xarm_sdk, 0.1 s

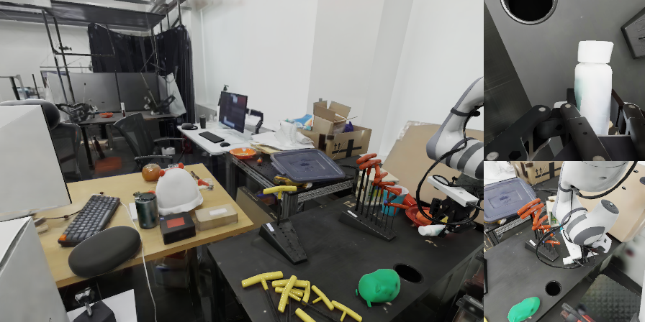R 320 -341 106, 22 13 -97, 81 -58 11, 35. Camera 251 600 611, 71 -61 -36, -65 -76 1
arm.set_servo_cartesian([320.4, -341.3, 105.8, 173.7, -13.6, 56.1])
arm.set_gripper_position(346)

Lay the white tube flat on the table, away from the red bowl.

arm.set_servo_cartesian([320.8, -330.0, 81.0, 172.0, -14.4, 56.2])
arm.set_gripper_position(0)
